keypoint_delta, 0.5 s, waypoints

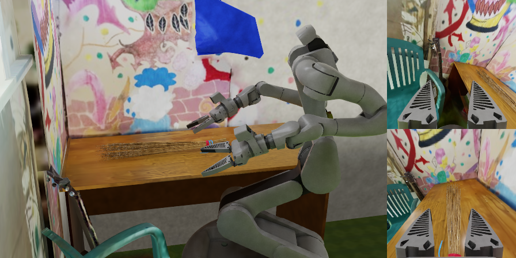R -7 705 1936, -86 42 -29, -24 17 96, 118. L 39 660 1458, -93 36 11, -1 -31 95, 118. Camera 815, 0 34 94, 100 0 0

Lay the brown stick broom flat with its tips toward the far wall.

R500500501500498497499499506
